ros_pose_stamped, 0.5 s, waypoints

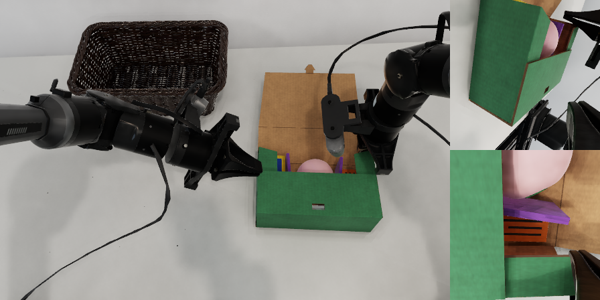R 335 -206 44, 6 0 -100, 100 -6 6, 0. L 269 -9 123, -7 -87 -49, 23 -50 84, 0. Camera 6 11 625, 50 4 -86, -1 -100 -5
right_pose: {position: {x: 0.3346, y: -0.2065, z: 0.0445}, orientation: {x: 0.726, y: 0.687, z: 0.022, w: 0.023}}
right_gripper: {position: 0.0000}
left_pose: {position: {x: 0.2692, y: -0.0088, z: 0.1228}, orientation: {x: 0.860, y: 0.083, z: -0.086, w: 0.496}}
left_gripper: {position: 0.0000}

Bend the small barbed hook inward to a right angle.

right_pose: {position: {x: 0.3405, y: -0.2085, z: 0.0545}, orientation: {x: 0.728, y: 0.684, z: 0.022, w: 0.026}}
left_pose: {position: {x: 0.2691, y: -0.0168, z: 0.1128}, orientation: {x: 0.860, y: 0.083, z: -0.088, w: 0.495}}
